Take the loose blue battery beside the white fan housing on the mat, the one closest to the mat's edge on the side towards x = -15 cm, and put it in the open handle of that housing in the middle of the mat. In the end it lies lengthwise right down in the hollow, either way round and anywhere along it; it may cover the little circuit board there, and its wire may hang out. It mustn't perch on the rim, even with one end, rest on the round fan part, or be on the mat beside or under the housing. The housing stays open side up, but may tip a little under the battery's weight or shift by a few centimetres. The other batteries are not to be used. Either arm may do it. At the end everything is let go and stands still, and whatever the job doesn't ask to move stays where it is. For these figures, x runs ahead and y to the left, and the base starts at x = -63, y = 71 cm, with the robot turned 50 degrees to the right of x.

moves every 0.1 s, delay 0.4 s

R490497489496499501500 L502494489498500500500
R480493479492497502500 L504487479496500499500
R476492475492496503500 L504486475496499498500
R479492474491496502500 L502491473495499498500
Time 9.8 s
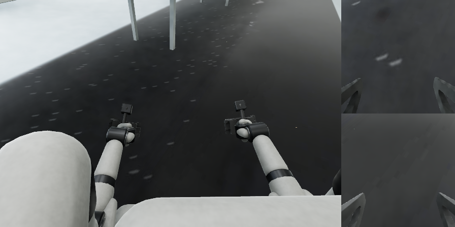C546 R583658382509566574598483504089e576606264 L450660379490566575598519497089e458606261

R479491472490496502500 L502490472495499499500
R477487474491496503500 L500487473495499500500e503506481
R479483475492496502500 L502487473495499499500e505506482
R480482474491496502500 L503488473495499498500
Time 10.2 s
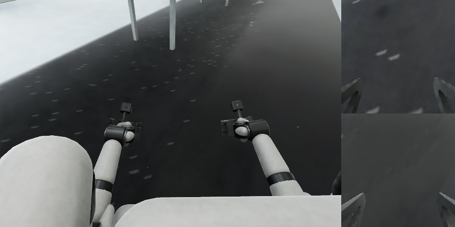C546 R576656374504574567599487508089e577607261 L452654373490569572598518496089e457608256

R479481476491496502500e496502498 L505488474495499498500
R488488486495498501500 L503493484497499498500
R487485488495498502500 L502493483497500499500
R485478483492497503500 L502490478496500499500
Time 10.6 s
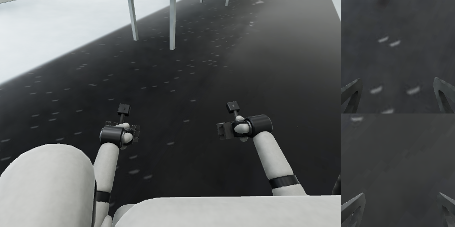C546 R567650364497582557599493515089e577608258 L452648362489573567598518497089e457609249

R480470484492496504500 L503486475496499498500
R482465490497497502500 L503486474495499498500
R492464490501497500500 L503485472495499499500
R501474493499500497500 L502489481496499499500
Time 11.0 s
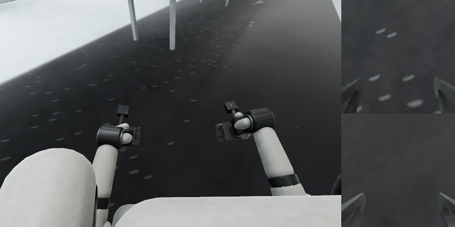C546 R562645355495588547598496518089e576608258 L454644355490577563599516496089e457610245

R498478493 L501488485
R497472493 L502484480497499499500
R494462495502498501500 L503481472495499499500
R497469498500500500500 L502483482496500499500
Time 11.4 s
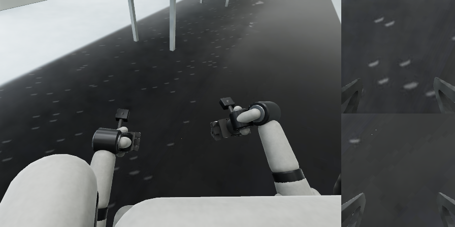C546 R555637351488589544597502523089e578607260 L456643346491580559599514496089e458611241

R498475498 L501487486
R499471497 L502485481496500499500
R498462499502499501500 L504481473495499499500
R499470500499500499500 L502484482497499499500
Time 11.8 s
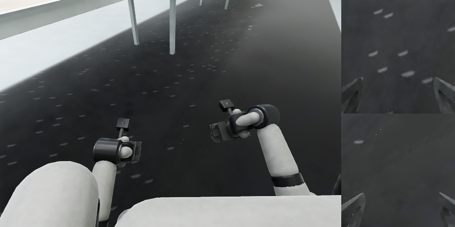C546 R554638349489589544597501522089e577608257 L457649338491583555599513497089e459612234

R500476499 L502487486497499499500
R501470499 L502485481496500499500
R499460501502499500500 L504479474496499499500
R499469501500500499500 L503484482
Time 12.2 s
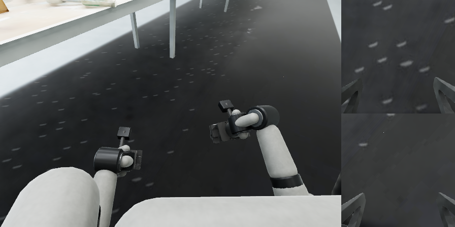C546 R554638349489589544598501522089e577608257 L458654331492586551599512497089e460612229

R499476499 L501487487497500499500
R500470499 L501484482497500499500
R500461501502498501500 L504479475496499499500
R500471500499500500500 L503485482497499499500
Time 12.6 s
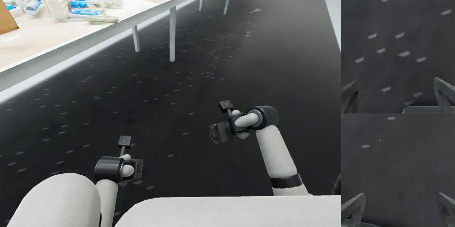C546 R554639349489589544598501522089e576608257 L459660324492588547599510497089e461611224

R500476499 L502486488498500499500
R500470499 L502484482497500499500
R501460502503499500500 L503479475496499499500
R500470501500500499500 L502485482497499499500
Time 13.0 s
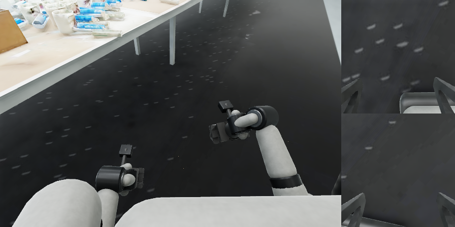C546 R554639349489589544598501522089e576608257 L460665317493590543600509497089e462611219

R501476499 L501486488498500500500
R501470499 L501484483497499500500
R501461501502499500500 L504479476496499499500e507466485
R500470500500500499500 L503485482497500499500
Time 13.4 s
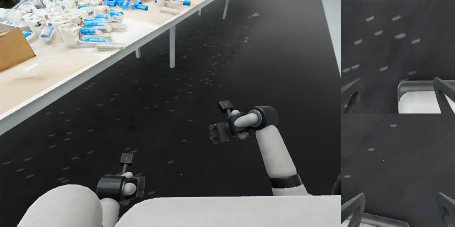C546 R554639349489589544598501522089e576608257 L461671311494592539600508497089e463610215

R502476500 L503486488498500499500
R502470499 L503484484497499499500
R500461501502498500500 L504479479496499498500
R500471500499500499500 L504485483
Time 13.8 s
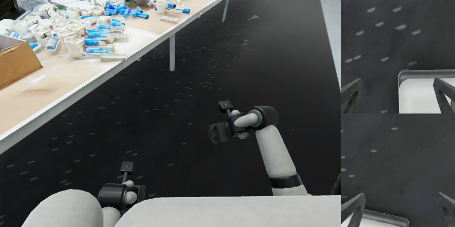C546 R553639349488589544598502522089e576608257 L461676304493594534600509497089e464609212

R502476500 L503487488
R502469500 L503484484498500499500
R500459501502498500500 L504478477496499499500
R500470500500500499500 L503484483497499499500
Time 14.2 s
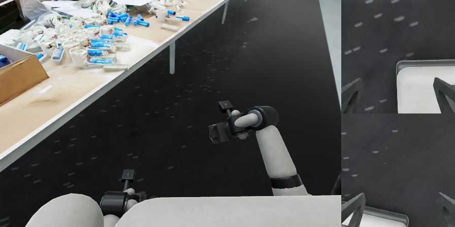C546 R553639348488589544597502522089e576608257 L462681298494595530600507498089e466608209

R501476499 L502487487498500499500
R502470500 L503484484497500499500
R500461501502498500500 L504478480497499499500
R500470500499499499500 L504485484497499499500
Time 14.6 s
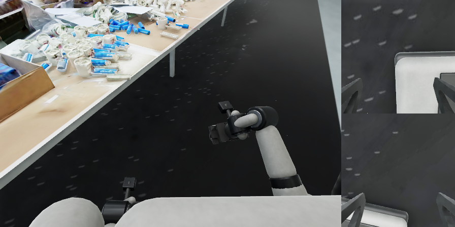C546 R553639348488589543597502522089e576608257 L463686292494596527600506498089e467607206

R501475500 L503488487
R501470500 L503484485498500499500
R500460502503499500500 L504477481497499498500
R501469501500500499500 L503484485497499499500
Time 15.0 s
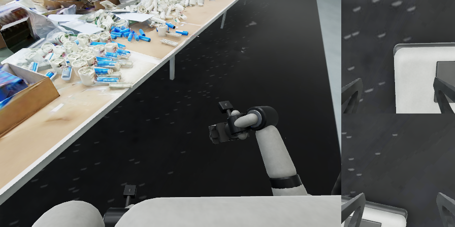C546 R554639348489589544598502522089e576608257 L464691285495597523600506498089e467606204

R501475500 L502487487
R501470500 L502484485498500499500
R500460501503499500500 L504477482497500498500
R500470500500500499500 L504484486497499498500
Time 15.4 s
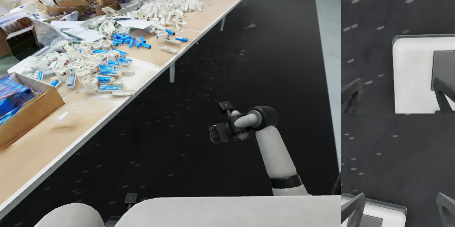C546 R554639348489589543598501522089e576608257 L465696279495598519600505498089e468606202

R500476500 L503488488
R502471499 L503484485498499499500
R500460501503499500500 L504477485498500499500
R500470501500500499500 L504484489
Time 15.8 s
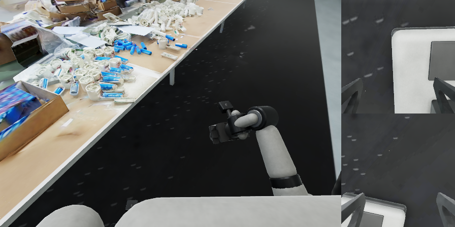C546 R554639349489589544598501522089e576608257 L466701274496599516600504499089e469605201

R501477499 L504488489498500499500
R502471499 L503484485497499499500
R500460501502499500500 L503477487498499498500
R500469500500500499500 L503483492
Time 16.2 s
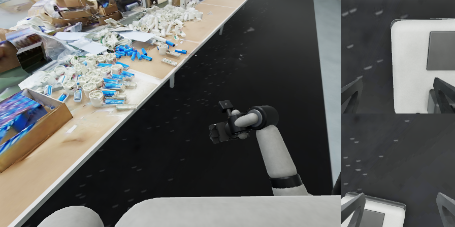C546 R553639349489589544597501522089e576608257 L467706269496599513600504499089e470605201

R501476499 L503487490
R502471499 L503484486498499499500
R500462501502499500500 L504477487498499499500
R500471500499500499500 L503484491
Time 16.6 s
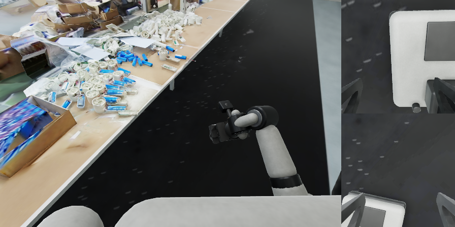C546 R553639349489589544597502522089e576608257 L468711263497600509600503499089e470605201

R500475499 L502487492
R501470499 L504483489498499499500
R500461501 L504478491498499499500
R500462501 L503480491
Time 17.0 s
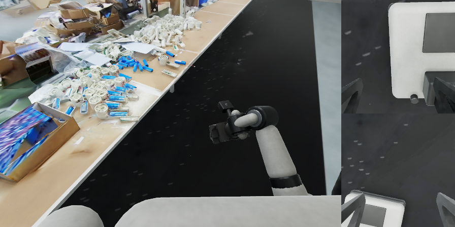C546 R554639349489589544598501522089e576608257 L468716258498600506600502500089e471606202

R500474500 L502486494e496475508
R500478499 L502488497499500498500e496478510
R501479500 L501487501
R499479501 L498487501
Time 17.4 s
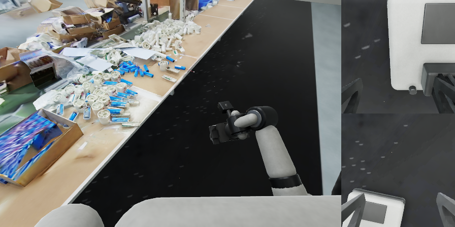C546 R554640349489590543598501522089e576608257 L469722253498600502600502500089e472607203

R500483500 L499490499
R499487500 L500492498
R500489500 L500493500
R500490500 L500495500500499500500
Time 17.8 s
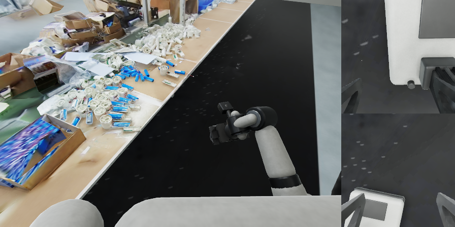C546 R554640348490590543598501521089e576608257 L470727250499600500600501500089e471608206

R500488501 L500494499
R501489501 L499494499
R500490500 L498495500
R500495500 L499497501e495496503
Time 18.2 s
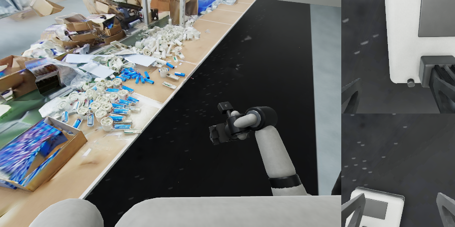C546 R554640348490590543598501521089e576608257 L470729249499600500600501500089e471608207

R500497500 L499498501e495498502
L499498504
L498499503
L498499502
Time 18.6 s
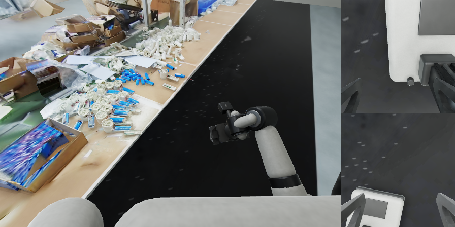C546 R554640348490590543598501521089e576608257 L471730248499600500600501500089e472609207

hold
hold
hold
hold
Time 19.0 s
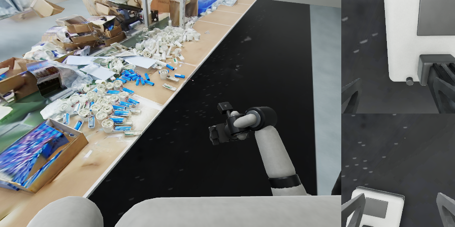C546 R554641348490590542598501522089e576608257 L471730249500600500600500500089e471609208

hold
B504497503
B508494506
B512492508
B515490509
B516489510
B517489510
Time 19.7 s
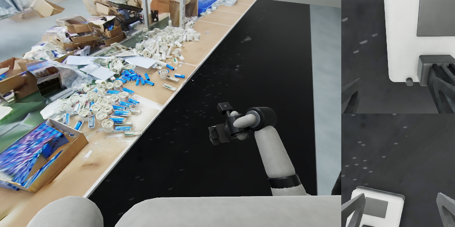C546 R554641348490590542598501522089e576608257 L471730249500600500600500500089e471609208

B517488511
B517488510
B517488510
B516489510
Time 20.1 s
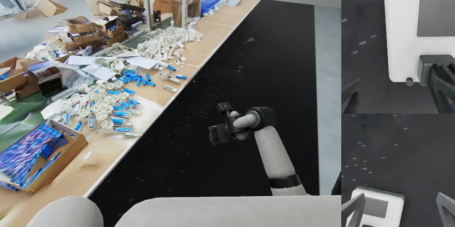C546 R554641348490590542598501522089e576608257 L471730249500600500600500500089e471609208

B516489510
B516489511
B516489511
B517488511
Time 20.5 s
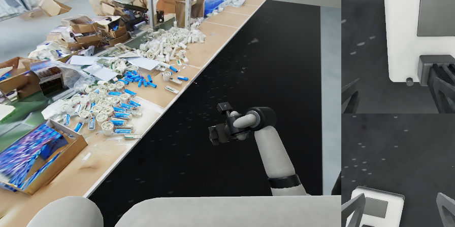C546 R554641348490590542598501522089e576608257 L471730249500600500600500500089e471609208

B517488510
B517488510
B516488510
B516489510
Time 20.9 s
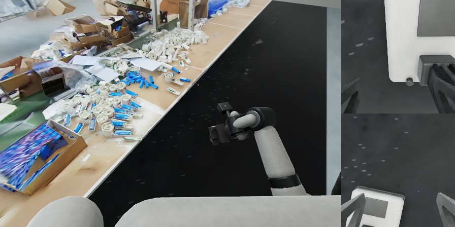C546 R554641348490590542598501522089e576608257 L471730249500600500600500500089e471609208

B516489510
B516489510
B516489511
B516488510
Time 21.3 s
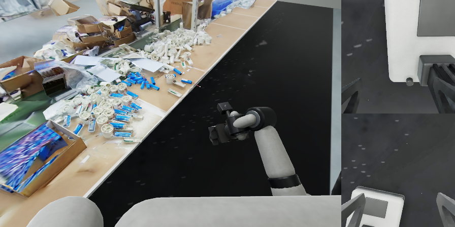C546 R554641348490590542598501522089e576608257 L471730249500600500600500500089e471609208

B516488510
B517488510
B517488510
B517489511
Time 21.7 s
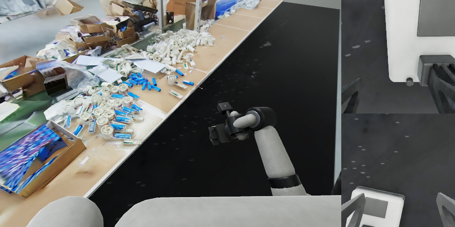C546 R554641348490590542598501522089e576608257 L471730249500600500600500500089e471609208

B516489511
B516489511
B516489510
B516488510
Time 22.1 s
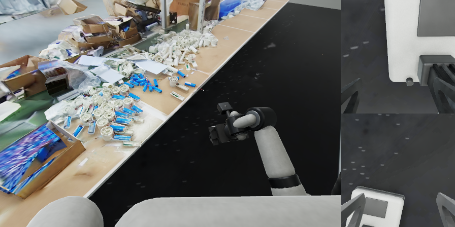C546 R554641348490590542598501522089e576608257 L471730249500600500600500500089e471609208

B516488510
B516488510
B516488510
B517489510
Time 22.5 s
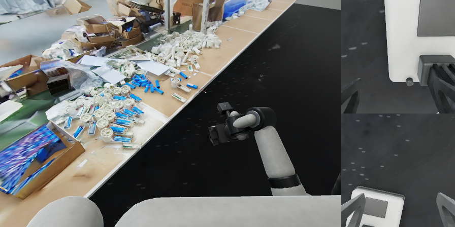C546 R554641348490590542598501522089e576608257 L471730249500600500600500500089e471609208

B517489510
B517489510
B516488511
B516488511
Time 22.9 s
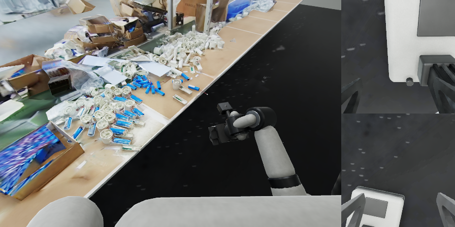C546 R554641348490590542598501522089e576608257 L471730249500600500600500500089e471609208

B516488511
B516488510
B516488510
B516488510
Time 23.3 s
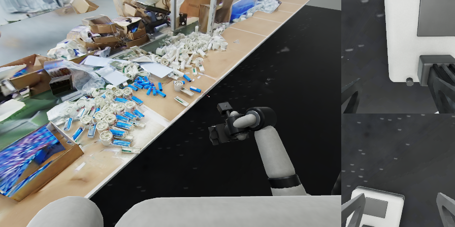C546 R554641348490590542598501522089e576608257 L471730249500600500600500500089e471609208

B516489510
B516489510
B516489510
B516488511
